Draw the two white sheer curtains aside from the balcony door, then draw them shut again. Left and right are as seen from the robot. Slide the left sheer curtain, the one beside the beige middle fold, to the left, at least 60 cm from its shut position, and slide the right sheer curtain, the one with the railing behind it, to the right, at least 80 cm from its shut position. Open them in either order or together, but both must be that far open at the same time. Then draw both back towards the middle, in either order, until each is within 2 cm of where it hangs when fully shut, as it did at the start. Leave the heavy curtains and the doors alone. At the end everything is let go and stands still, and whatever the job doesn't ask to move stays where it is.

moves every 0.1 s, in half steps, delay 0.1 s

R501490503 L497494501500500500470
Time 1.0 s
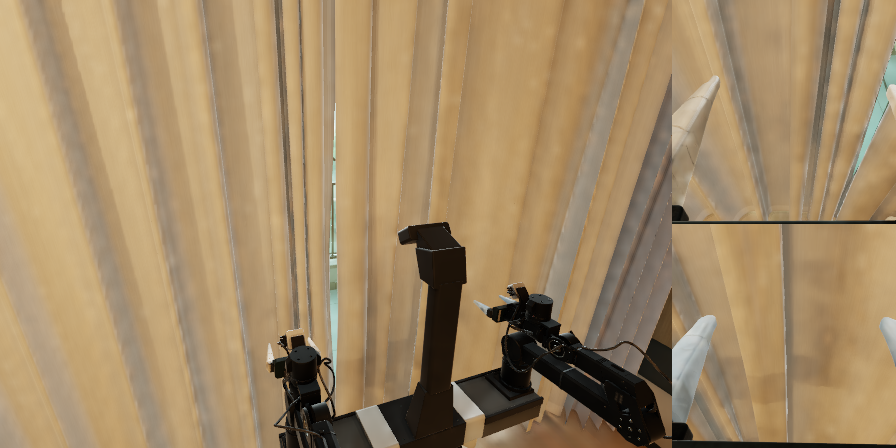C520 R627649476469507595595502531099 L468651426466508594594504534098

R500480506503498499500 L495486502502500501470
R495456513503496497500 L494476511502502501483
R493436519504494495500 L490466516
R482416534506492496500 L489456526
R466406543508488496500 L493448533502504501500
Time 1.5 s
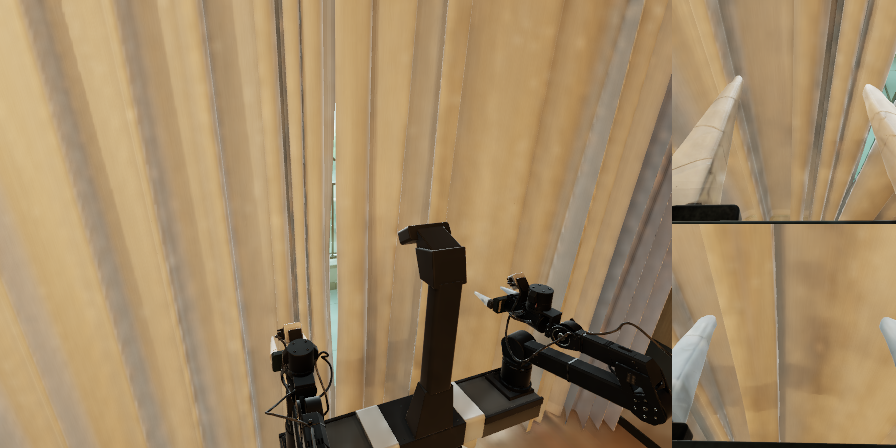C520 R628640479469506595595499531099 L467646428467507594594504533070

R437416554506490496500 L493450546502504501500
R410426558503488497500 L501452558504508501500
R397450553501496496500 L508462564
R357464535501484498500 L509468565
R352482523499488496500 L521476569500504500500
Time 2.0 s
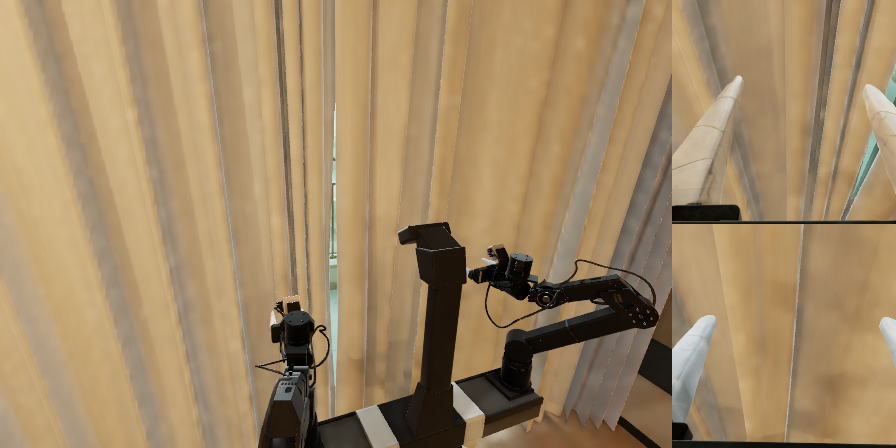C520 R611622492466502594594495534099 L465635440467504594595504532070

R361490516499492496500 L534478573501510498500
R361494503500492500500 L526488570
R363494499 L528492571503500499500
R361498492 L533498571
R362496490 L531508570
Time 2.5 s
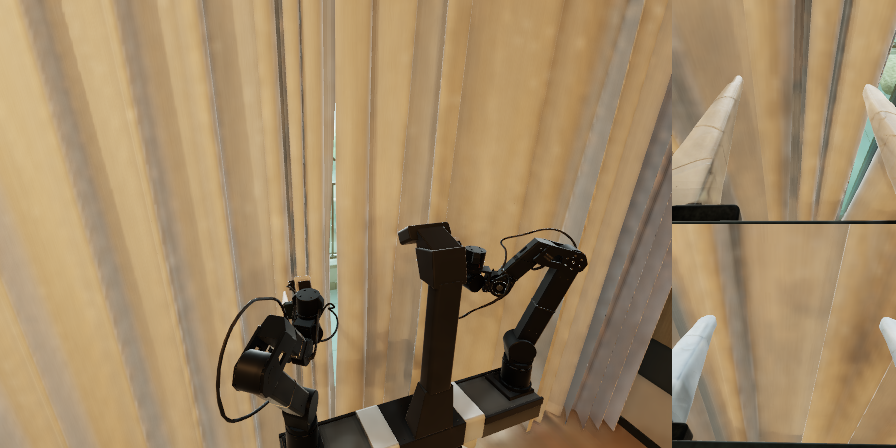C520 R579620495463502593593494537099 L472630458470502595596502530070

R361496486499496502500 L532516566500502500500
R363496487501496504500 L534516567
R363496487500496506500 L532512566502500501500
R364498489 L533504569
R374498490501498504500 L528498565503500499500
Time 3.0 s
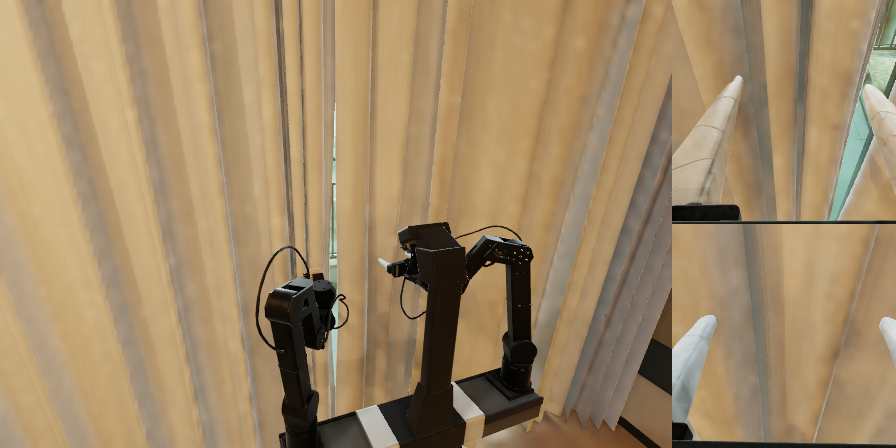C520 R546619494461502592592496539099 L480633474472502596596502528070

R386498494 L526494560
R406496497501500504500 L519494549503498497500
R422496499 L515496541
R448496497 L511496529
R465496496 L506494519
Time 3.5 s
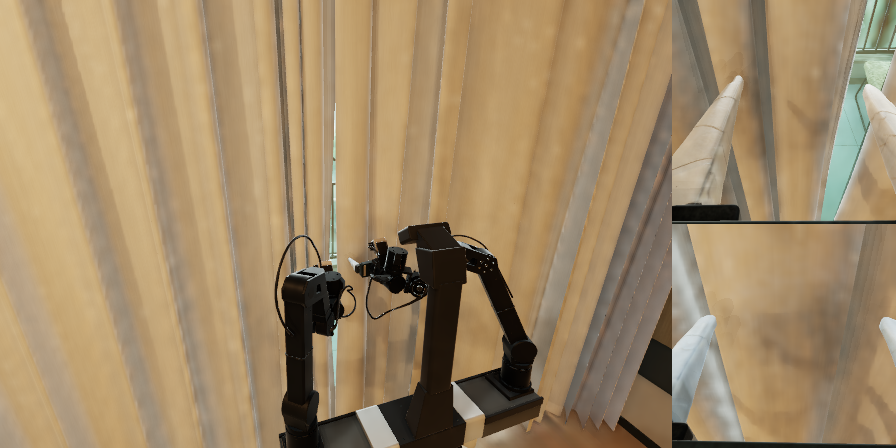C520 R523620493461501592592499539099 L485634487472501596596502528070

R482496496 L502494507
R493496496 L499496502
R497500497
R497500497
R497500497 L500496500
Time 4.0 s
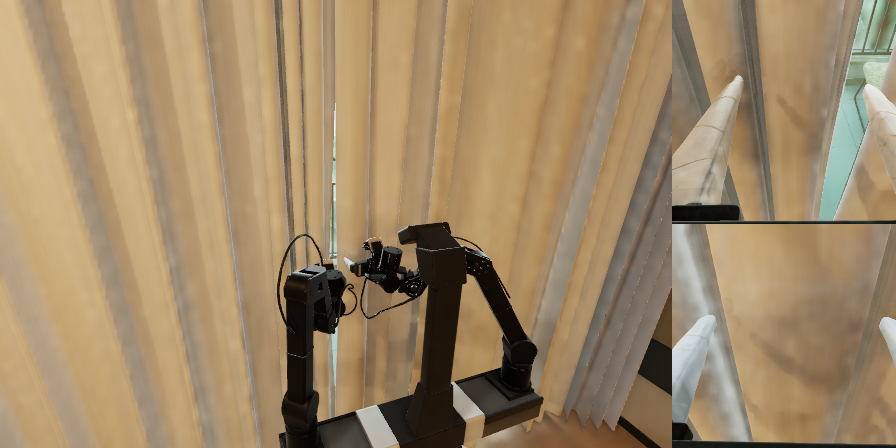C520 R520619494462500592592499538099 L486633488472501596596501528070

R498500495 L500496500
R497498497 L500496500
hold
hold
hold
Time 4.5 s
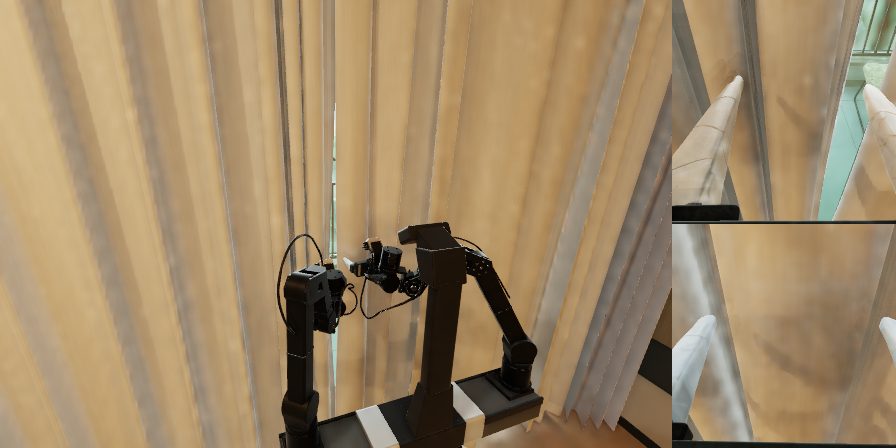C520 R520619493461500592592499539099 L486633488471501596596501529070

hold
R497500509 L496500511
R493500521 L492500523
R489500532 L489500532
R489500538 L487502538
R492500535 L486500533
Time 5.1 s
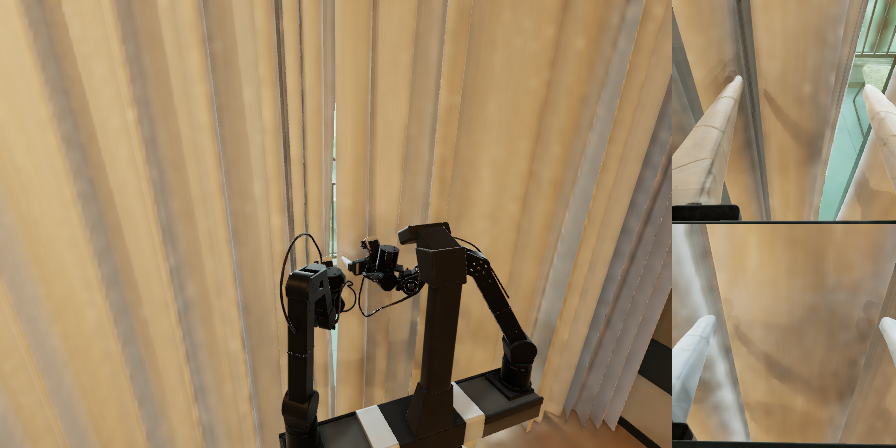C520 R518619497461500592592498539099 L485633493471501596596500529070

R494500530 L488500528
R496500524 L490500522
R495498520 L492502518
R498498512 L489502513
R500498506 L490502503
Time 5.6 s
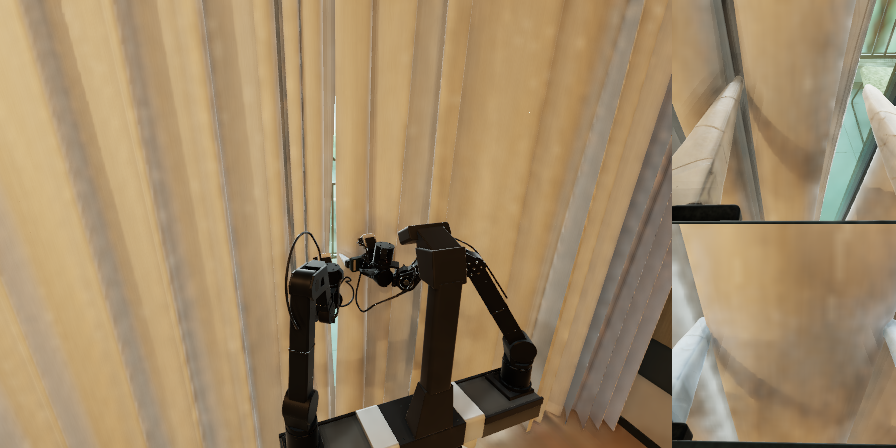C520 R516619502461501592592498539099 L485633498473500596596500527069

R500500506 L491502501
R500498506 L491502501
R500500506 L491502501
R500500506 L491502501
R500500506 L491502501
R500500506 L496502501
R500500506 L496502501
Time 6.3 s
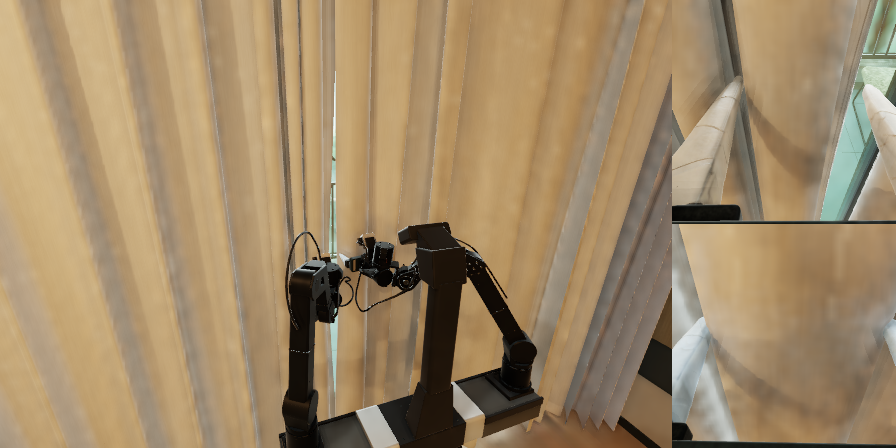C520 R516619502461501592592498539099 L484633499472501596596500528069

R500500506
R500500506
R506500508499500502493 L496500501502500501485
R509500510499500502493 L492500497500500500485
R530498517499500502494 L481502493500502500491
R549496523501500504504 L470500490500502500494
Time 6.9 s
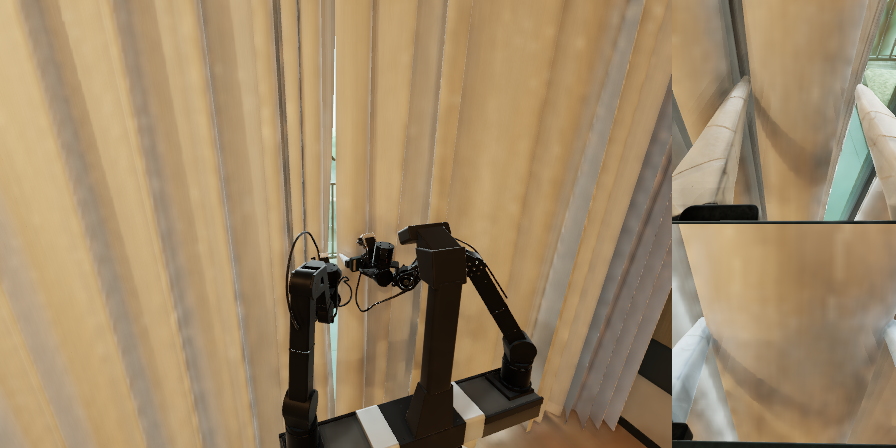C520 R517619502461501592592498539098 L482633498471500596596500529060

R579496534 L446500484500500500494
R598498540 L433502479500500500494
R621498548 L418502474500500500504
R634498553 L408500472
R640498555499506502500 L404500471
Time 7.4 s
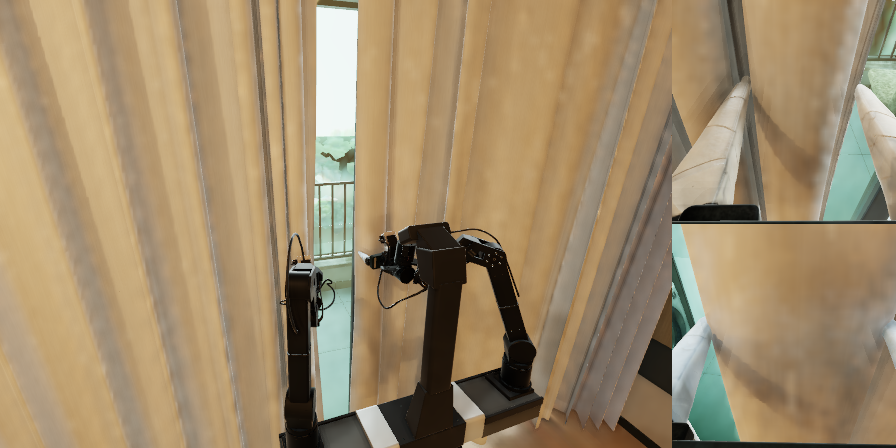C520 R535619508458500591591499542098 L467633494472500596596500528060

R640498555499506502500 L404500471
R639502552500506500500 L404500471
R641502553500508500500 L404500471
R639502552500508500500 L406500472
R639502552500508500500 L405500474
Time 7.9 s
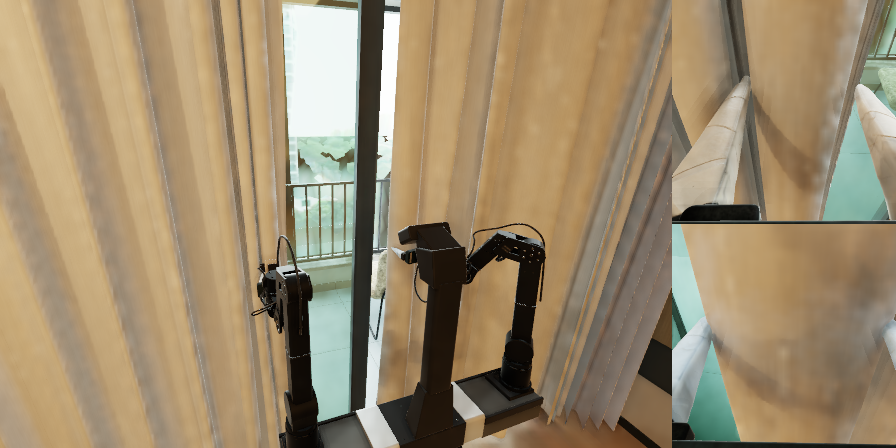C520 R566619517458500591591499542098 L444633487473500596596500527059

R639502552499508502500 L404500473
R637502551499508502500 L404500473
R635502551500508500500 L404500473
R635502551500508500500 L405500474
R633502550497510501500 L405500476
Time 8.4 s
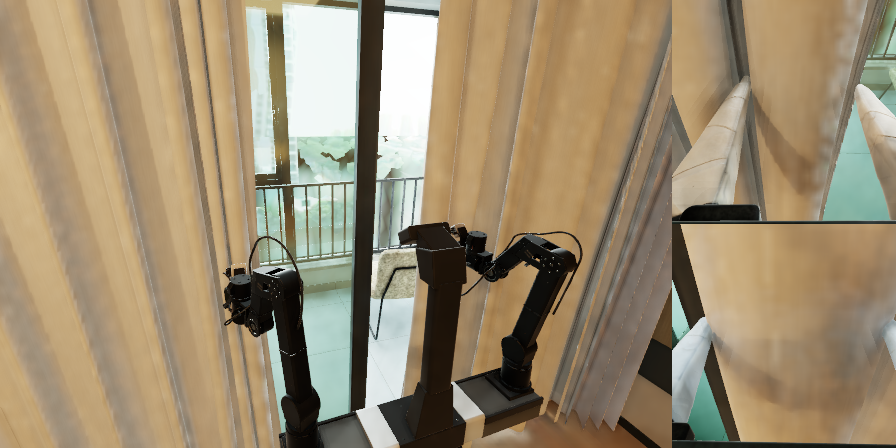C520 R598619527457500590590499543097 L421633480473500596596500527059

R633502550497510501500 L403500475
R632502552499508502500 L403500475
R634502553499508502500 L405500476
R634502553499508502500 L405500476
R634502553499508502500 L402500477
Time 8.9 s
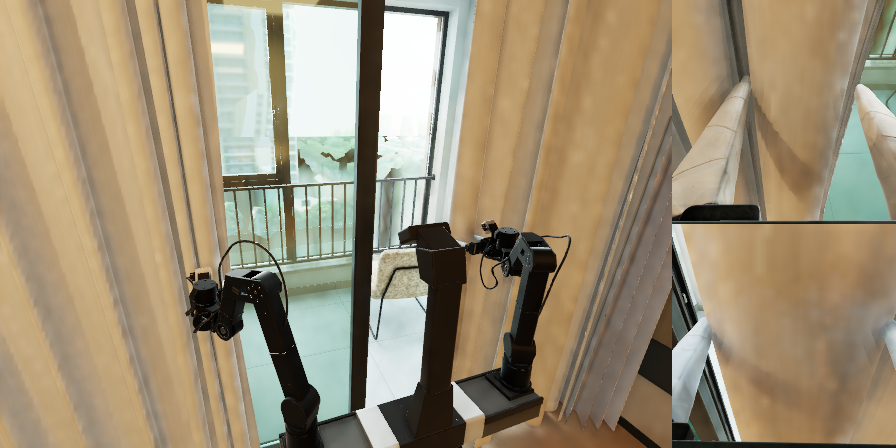C520 R628619536457500590590499543097 L398633473473500596596500527059

R634504553499508502500 L402500477
R634502553499508502500 L404500478
R634502554499508502500 L406500478
R634502554499508502500 L404500478
R632502554499508502500 L404500478
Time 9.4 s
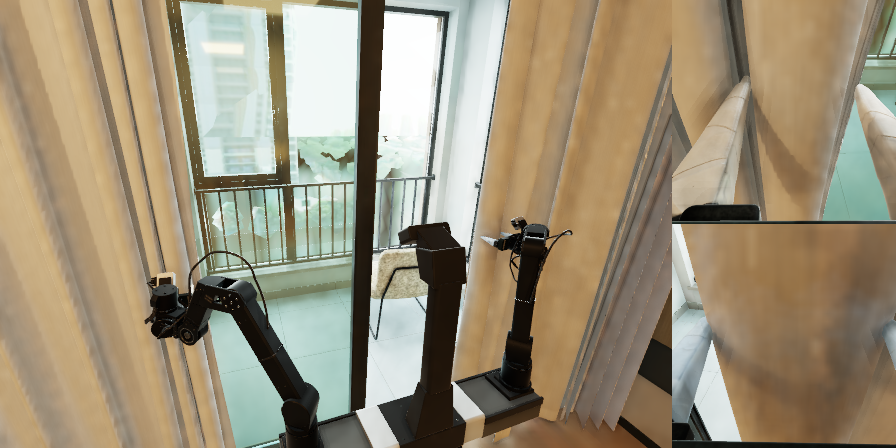C520 R658619545457501590590499543097 L375633466473500596596500527059

R630502553501508503500 L403500479
R629502555501508503500 L405500480
R629504555501508503500 L405500480
R622502552501506503500 L409500481
R612502549 L413500483
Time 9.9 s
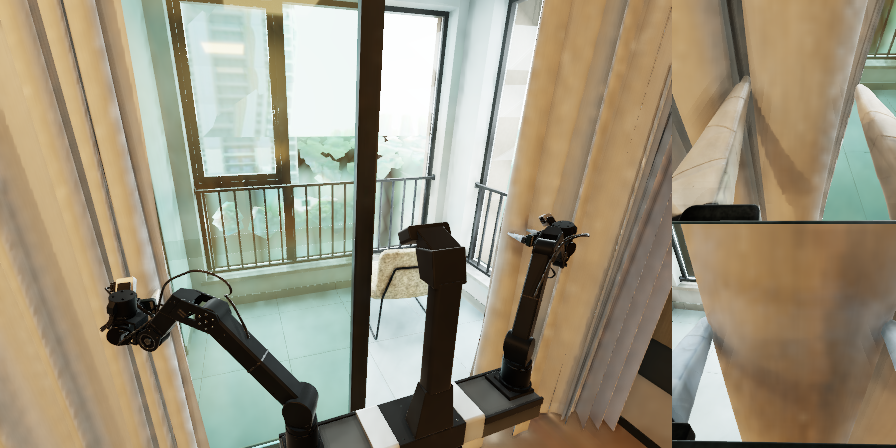C520 R690619555459501591591499541097 L352633458473500596596500527059

R594502545 L427500485
R579504540 L436500489
R556504534 L451500496
R543504530 L462500500
R522504522 L478500503
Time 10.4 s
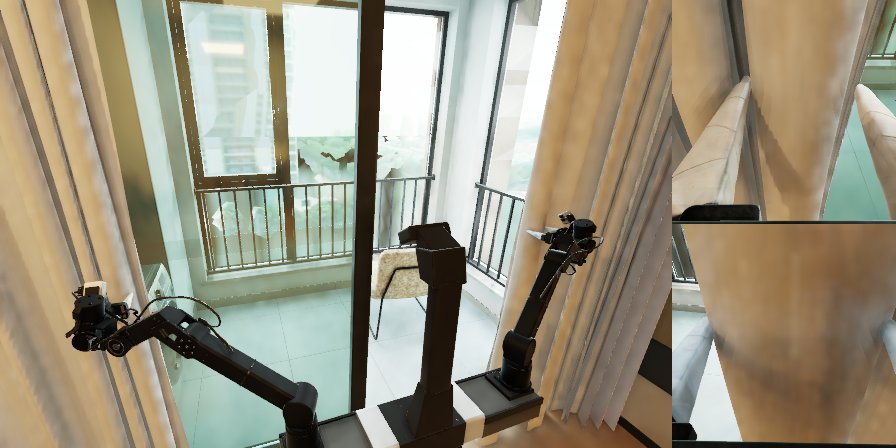C520 R711619561460500592592499540096 L336633454472500596596500528059

R510504520 L487500506
R499504516 L495498509
R495504515 L499500510
R493504514 L501500509
R493504514 L501500509
